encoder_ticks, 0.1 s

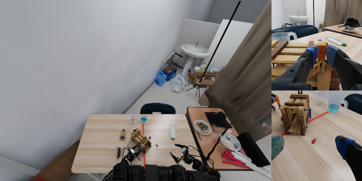R joints 0 76 -56 73 35 26 61, 234 -238 185, 62 75 -22, 77 -63 0, 79. L joints 2 -28 43 66 -15 -9 -53, 264 38 149, 71 -68 17, -69 -72 0, 13. Camera -109 75 1221, 70 2 -71, 3 -100 1
2048,2917,1408,2883,2449,2346,2742,79,2066,1725,2543,2804,1882,1943,1442,13

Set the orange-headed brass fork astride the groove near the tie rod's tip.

2048,2917,1408,2883,2449,2346,2742,80,2056,1740,2548,2766,1887,1940,1422,0
